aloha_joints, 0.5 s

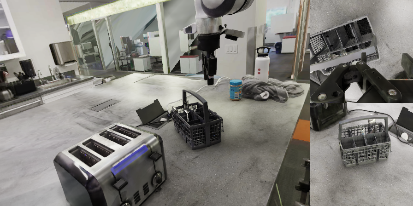R joints 2 -2 -12 -124 -2 124 -45, 531 -98 297, 3 -2 -100, -57 82 -4, 59. Camera 229 567 504, 62 -70 -36, -78 -62 -13
[0.033, -0.039, -0.206, -2.162, -0.041, 2.167, -0.784, 0.68]

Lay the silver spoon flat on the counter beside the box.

[-0.020, 0.275, -0.213, -1.838, 0.164, 2.156, -1.183, 0.68]
